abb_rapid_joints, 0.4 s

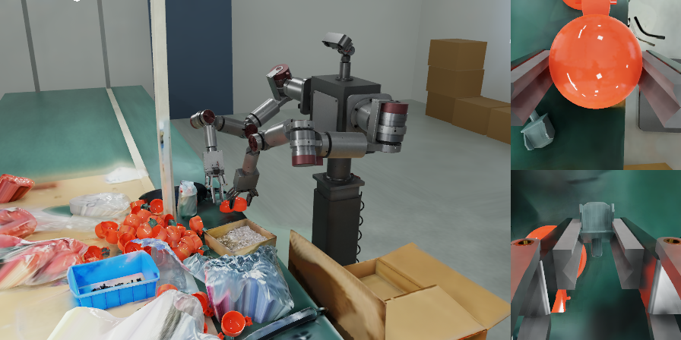R joints 154 -92 -81 -48 20 103 -68, 462 -86 60, 2 42 -91, 100 -5 0, 21. L joints -7 76 23 -82 -106 37 12, 399 13 66, 2 -47 -88, -100 -3 0, 58. Camera 940 1676 854, -32 -88 -34, -94 34 0
T_ROB_R: MoveAbsJ [154.1,-91.7,-80.7,-48.3,19.6,103.1,-68.1], vmax, fine, tool0;
T_ROB_R: g_MoveTo 20.9;
T_ROB_L: MoveAbsJ [-6.7,76.0,23.4,-81.7,-106.5,37.4,11.5], vmax, fine, tool0;
T_ROB_L: g_MoveTo 57.6;

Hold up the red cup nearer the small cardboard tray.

T_ROB_R: MoveAbsJ [155.3,-92.2,-81.3,-46.9,20.4,104.1,-71.0], vmax, fine, tool0;
T_ROB_R: g_MoveTo 6.9;
T_ROB_L: MoveAbsJ [-6.0,72.2,24.6,-85.7,-102.6,30.8,7.6], vmax, fine, tool0;
T_ROB_L: g_MoveTo 41.5;
